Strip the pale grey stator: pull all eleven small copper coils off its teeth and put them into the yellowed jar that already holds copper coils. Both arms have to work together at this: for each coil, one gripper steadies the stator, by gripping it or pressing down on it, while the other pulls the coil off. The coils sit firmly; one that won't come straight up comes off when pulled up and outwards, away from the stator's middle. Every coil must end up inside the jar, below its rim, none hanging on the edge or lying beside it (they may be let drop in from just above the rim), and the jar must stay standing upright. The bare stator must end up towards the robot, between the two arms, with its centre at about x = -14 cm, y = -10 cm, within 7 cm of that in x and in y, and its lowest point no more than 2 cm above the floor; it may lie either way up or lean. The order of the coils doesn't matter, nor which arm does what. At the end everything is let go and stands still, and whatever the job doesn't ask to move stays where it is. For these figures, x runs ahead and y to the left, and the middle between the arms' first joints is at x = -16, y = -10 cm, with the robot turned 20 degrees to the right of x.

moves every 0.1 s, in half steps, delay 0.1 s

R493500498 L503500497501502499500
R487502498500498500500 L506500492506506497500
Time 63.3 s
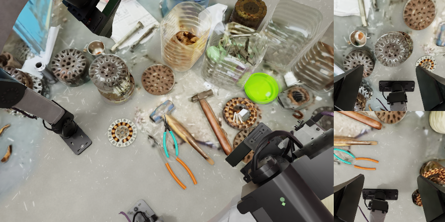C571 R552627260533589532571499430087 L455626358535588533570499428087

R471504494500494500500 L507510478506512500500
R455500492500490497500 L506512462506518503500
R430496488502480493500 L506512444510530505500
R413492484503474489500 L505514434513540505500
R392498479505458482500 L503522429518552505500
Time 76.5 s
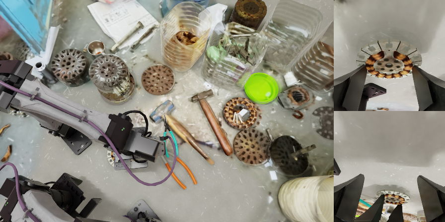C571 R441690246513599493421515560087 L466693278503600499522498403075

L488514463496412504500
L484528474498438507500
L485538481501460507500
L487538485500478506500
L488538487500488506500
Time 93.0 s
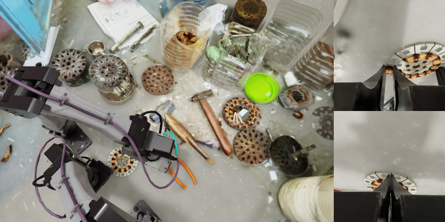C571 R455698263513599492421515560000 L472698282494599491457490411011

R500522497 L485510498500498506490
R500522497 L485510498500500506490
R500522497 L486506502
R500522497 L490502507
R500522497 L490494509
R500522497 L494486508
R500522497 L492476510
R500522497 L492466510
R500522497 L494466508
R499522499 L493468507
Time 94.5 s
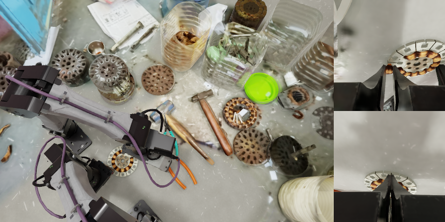C571 R455698263513599492421515560000 L472696283494599491457489410011

R500522497 L491474505
R500522497 L491474505
R500522497 L491474505
R500522497 L491474505
R500522497 L493478504
R500522497 L493482504
R500522497 L496486501
R500522497 L497488500
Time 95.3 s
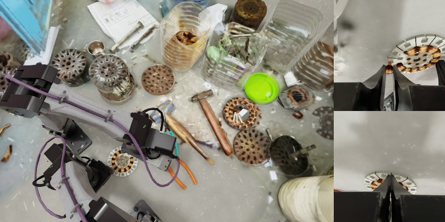C571 R455698263513599492421515560000 L471695284491599491457488411011

R500522497 L500488500
R500522497 L500488500
R500522497 L501488499
R500522497 L501488499
R500522497 L501488499
R499522499 L501488499
R500522497 L501488499
R500522497 L501490499
R500522497 L501492499
R500522497
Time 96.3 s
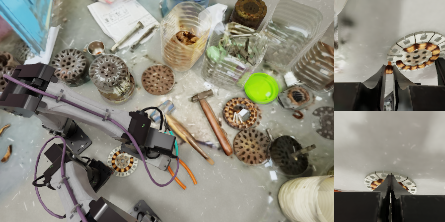C571 R455698263513599492421515560000 L471693284492599491457489411011

R500522497
R500522497
R500522497 L497480503496496490490
R500522497 L495462507494494481490
R500522497 L498434515492490467490
R500522497 L493424522492488461490
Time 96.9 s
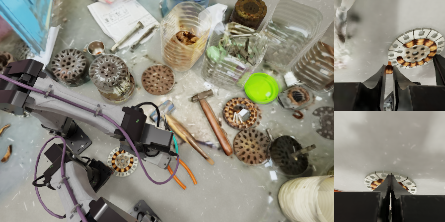C571 R455698263513599492421515560000 L473686285504599488457491410011

R500522497 L495414539492480453490
R500522497 L500406554494472446490
R500522497 L514386581496456436490
R500522497 L531368599498446429490
R499522499 L543380628502432439490
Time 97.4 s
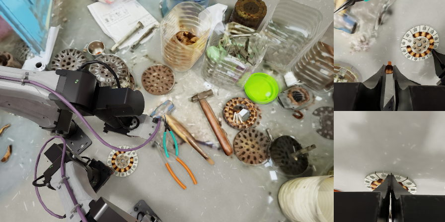C571 R455698263513599492421515560000 L473662297547588489476501403011

R500522497 L558386647504424448490
R500522497 L575398669505420458490
R500522497 L585402682506420462490
R500522497 L604414695506426468490
R500522497 L613426702508432471490
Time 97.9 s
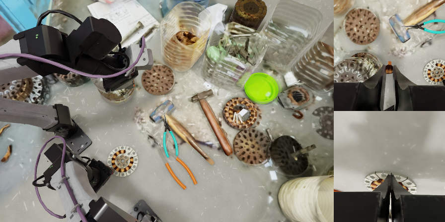C571 R455698263513599492421515560000 L480643328562576520527503404011

R499522499 L626446704508442474490
R500522497 L633462703508448476490
R500522497 L640478689510460478490
R500522497 L643492678511468479490
R500522497 L634504651511478482490
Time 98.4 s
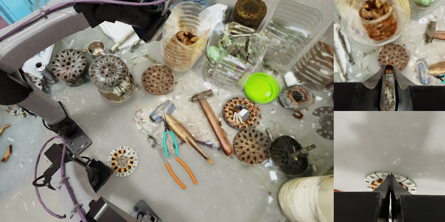C571 R455698263513599492421515560000 L501638364558572538554501416011

R500522497 L625510632511482482490
R499522499 L607512606512488484490
R499522499 L592512589512490484490
R500522497 L572510570511490485490
R500522497 L561508558511492485490
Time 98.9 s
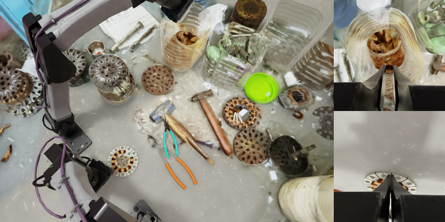C571 R455698263513599492421515560000 L518641380558570541558500418011

R500522497 L531518531503494497490
R500522497 L508528509497496506490
R500522497 L503528506497494506490
R500522497 L505530509497494506490
R500522497 L512524513
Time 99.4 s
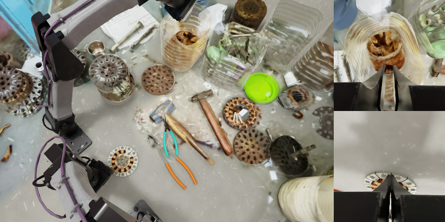C571 R455698263513599492421515560000 L517642380556572540558500418011

R500522497 L515520516
R500522497 L519516518503494497490
R499522499 L520516519504494496490
R500522497 L522514521504494496490
R500522497 L522514521504494496490
R499522499 L522516521504494496490
R499522499 L520514519504494496490
R499522499 L520514519504494496490
R500522497 L522516521504496496490
R500522497 L520514519504494496490
R500522497 L520514519504494496520
R500522497 L522516521504494496520
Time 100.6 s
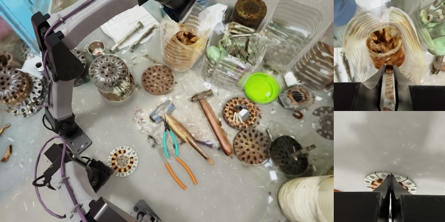C571 R455698263513599492421515560000 L517643379555573539558500418013

R500522497 L522516521504494496517
R500522497 L522516521504494496500
R500522497 L520514519504494496500
R500522497 L520516519504494496500
R500522497 L520514519503496494500
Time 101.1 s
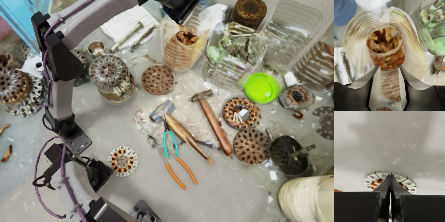C571 R455698263513599492421515560000 L517643379555573540558500419030

R500522497 L522508521506494492500
R500522497 L522502521509492489500
R500522497 L503496506508492490500
R500522497 L485486489508494490500
R500522497 L459464461506494489500
R500522497 L443438443508496485500
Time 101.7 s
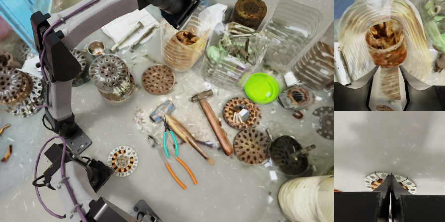C571 R455698263513599492421515560000 L512648376551577538560500420030

R500522497 L428432417507496480500
R500522497 L417442400504494480500
R500522497 L411468370498498480500
R500522497 L414484349495502480500
R500522497 L422508333491508478500
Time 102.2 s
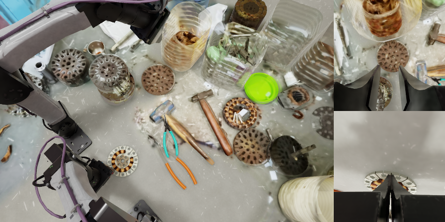C571 R455698263513599492421515560000 L490640353555575537560495420030

R500522497 L430522328488510478500
R499522499 L441550324484520482500
R500522497 L450568326479526486500
R500522497 L459594332479536500500
R500522497 L467608336477542510500
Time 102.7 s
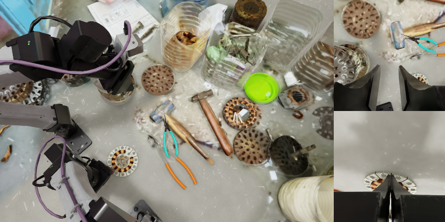C571 R455698263513599492421515560000 L474650315566573518543483411030

R500522497 L475634347481546536500
R500522497 L476652360487546555500
R500522497 L488636389496540558500
R500522497 L496624412504532558500
R500522497 L500604438507522550500
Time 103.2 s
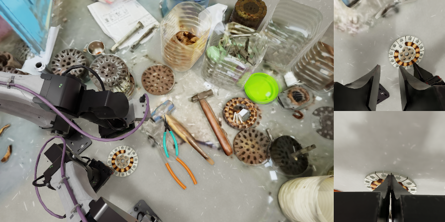C571 R455698263513599492421515560000 L467676288536593493516487402030

R500522497 L501590450509518543500
R500522497 L507572466510512532500
R500522497 L511558474507508523500
R500522497 L515540481506504513500
R500522497 L516530485504502507500
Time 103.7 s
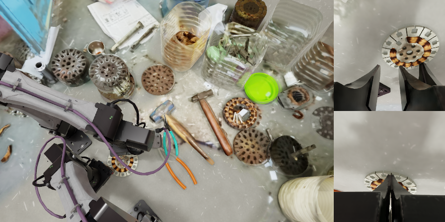C571 R455698263513599492421515560000 L464691283508600497509496400030

R499522499 L512520489
R500522497 L506512492500502500500
R500522497 L505508493
R500522497 L503508492
R500522497 L503508492
R500522497 L503508492
R500522497 L505508493
R500522497 L505508493
R500522497 L505508493
R500522497 L505508493
R500522497 L505508493
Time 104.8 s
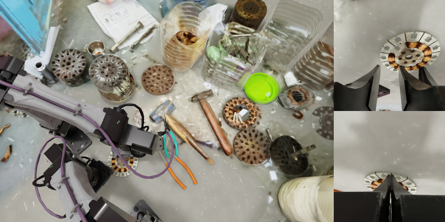C571 R455698263513599492421515560000 L465692282507600497508497400030

R500522497 L503508494
R500522497 L502506496
R500522497 L500504500
R500522497
R499522499 L499504501
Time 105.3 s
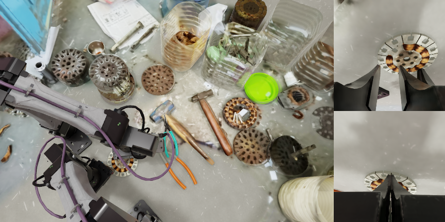C571 R455698263513599492421515560000 L466693281507600497508497400030

R500522497 L497504500
R500522497 L497504500
R500522497 L497504500
R500522497 L496504501
R500522497 L496504501
R500522497 L496502501
R500522497 L496502501
R500522497 L496508501501500504500
R500522497 L494514503501500507500
R500522497 L497516500501500507500
R500522497 L503512500
R500522497 L503512500503500506500
R500522497 L503516500504500507500
R499522499 L504518499504500510500
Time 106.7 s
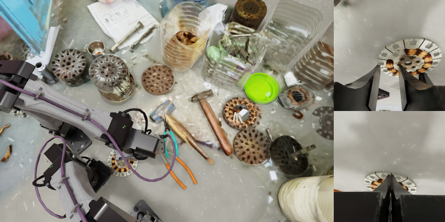C571 R455698263513599492421515560000 L465696281501600499508499400030

R500522497 L507518499502500509500
R500522497 L504508499
R500522497 L499506501
R500522497 L499506501
R500522497 L499506501
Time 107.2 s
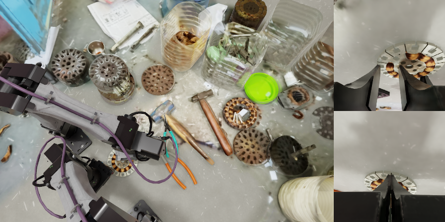C571 R455698263513599492421515560000 L465697281497600500508500400030

R500522497 L500506500
R499522499 L500506500
R500522497 L499506501
R500522497 L499506501
R500522497 L499506501
R500522497 L499506501
R500522497 L499506501
R500522497 L499506501
R500522497 L499506501
R500522497 L499506501
R500522497 L499506501
R500522497 L499506501501500501470
R500522497 L499506501501500501470
R499522499 L498506507504500502485
R500522497 L497506503501500501490
R500522497 L497506503501500501490
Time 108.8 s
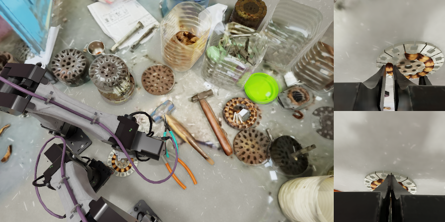C571 R455698263513599492421515560000 L465697281498600499508500400011

R500522497 L497506503501500501490
R500522497 L498500504
R500522497 L497494506
R500522497 L497484508
R500522497 L497474511
R500522497 L495460515499498493490
R500522497 L492444518497498484490
R500522497 L494422527494494470490
R500522497 L497404532491490460490
R500522497 L499390544491486449490
R500520497 L496388552491482446490
R502520496496500496500 L505364574496474433490
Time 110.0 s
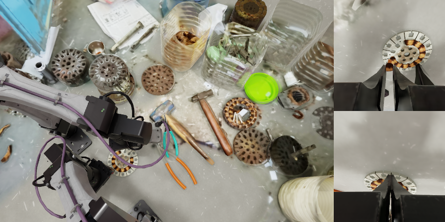C571 R455698263513599493421515560000 L468682286529596493514489402011

R502520496496500496500 L515342591498468423490
R502520496 L521338619509462430490
R500520497 L526340636519458437490
R500520497 L541352649525458456490
R500520497 L552366658527460470490
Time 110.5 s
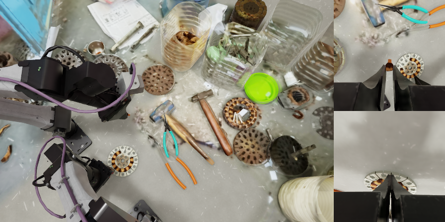C571 R455698263513599493421515560000 L473656309565575511537481409011

R500520497 L567378669529466479490
R500520497 L576388676530472486490
R500520497 L585402680532480490490
R500520497 L592402679532486490490
R500520497 L602414675532492490490
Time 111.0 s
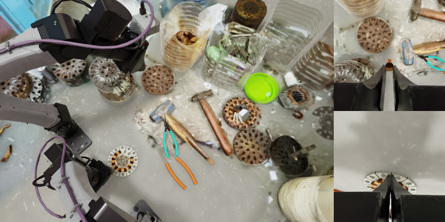C571 R455698263513599493421515560000 L488643343560572534557491418011

R500520497 L608430672530494492490
R500520497 L607448654526496493490
R500520497 L605458642523498493490
R500520497 L593464621520498490490
R500520497 L583466606519498488490
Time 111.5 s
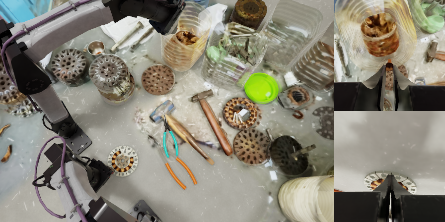C571 R455698263513599493421515560000 L512642372558570541559498419011

R500520497 L564468582516498488490
R500520497 L553464568516498488490
R500520497 L536462551515498489490
R500520497 L525458545513498488490
R500520497 L495470518506498497490
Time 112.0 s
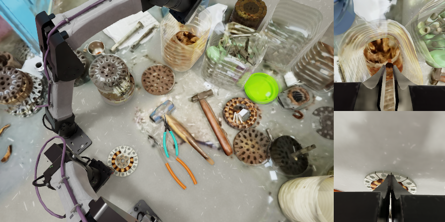C571 R455698263513599493421515560000 L523646382559568543559499419011

R500520497 L472482499498498507490
R500520497 L471480494498498507490
R500520497 L473478497
R500520497 L480470502
R500520497 L484466506
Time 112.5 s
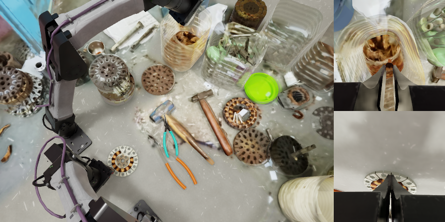C571 R455698263513599493421515560000 L521648381557572541559499419011

R500520497 L485464508
R500520497 L487464506506498497490
R500520497 L487462509506498497490
R500520497 L487462509506498497490
R500520497 L488462508506498497490
R500520497 L488462508506498497490
R500520497 L490462509507498496490
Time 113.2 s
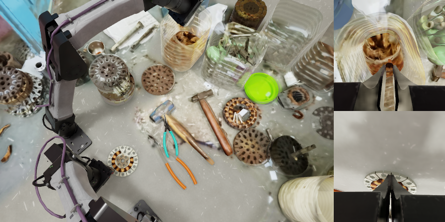C571 R455698263513599493421515560000 L521648380556572540559499419011

R500520497 L490462509507498496490
R500520497 L490462509507498496490
R500520497 L490462509507498496520
R500520497 L490462509507498496520
R500520497 L490462509507498496517
R500520497 L490464509506498497500
R500520497 L488468508504498496500
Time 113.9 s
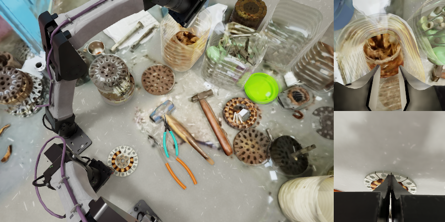C571 R455698263513599493421515560000 L521646381557571541559499420030

R500520497 L488478505
R500520497 L490488501
R500520497 L472480493501500501500
R500520497 L453470484501498504500
R500520497 L441470470500498506500
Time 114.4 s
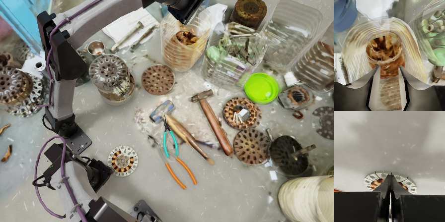C571 R455698263513599493421515560000 L519645382556571542560500420030

R500520497 L435468459497496503500
R500520497 L428470441496496501500
R500520497 L423476427492494500500
R500520497 L410480406487490495500
R500520497 L403478391486486491500
